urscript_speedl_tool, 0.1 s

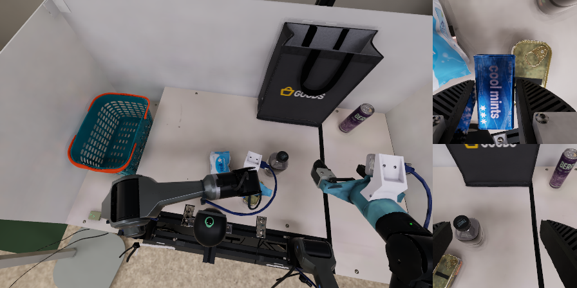R 319 484 154, 8 65 76, 99 2 -12, 94. L 97 694 158, 12 97 19, 93 -4 -38, 39. Camera 947, 0 91 42, 100 0 0

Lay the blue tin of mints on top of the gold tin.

speedl(in_tool([0.000, 0.000, 0.000, 0.00, 0.00, 0.00]), a=5) # right
rq_move(0) # right
speedl(in_tool([-0.002, 0.049, 0.032, 0.04, -0.01, 0.12]), a=5) # left
rq_move(255) # left
